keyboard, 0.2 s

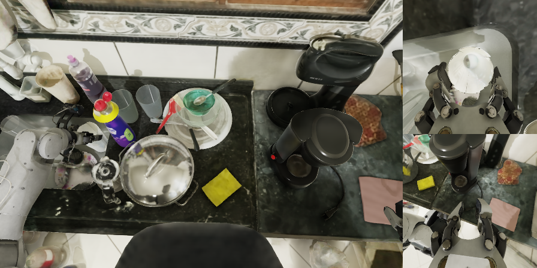R 451 552 47, -25 57 78, 95 1 30, 29. L -451 829 354, 9 87 49, 98 0 -19, 90. Camera 804, 0 92 40, 100 0 0

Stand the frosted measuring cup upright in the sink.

R> x1 L> r1 w1 x5
